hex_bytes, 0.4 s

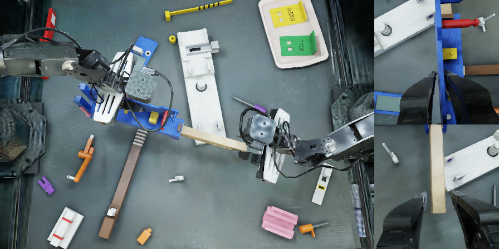R 112 764 145, -69 70 18, 27 2 96, 30. L -108 731 226, 48 87 -13, -28 1 -96, 4. Camera 874, -1 97 24, 100 1 0

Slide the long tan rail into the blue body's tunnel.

802802802800800800810800800800800800800FFF
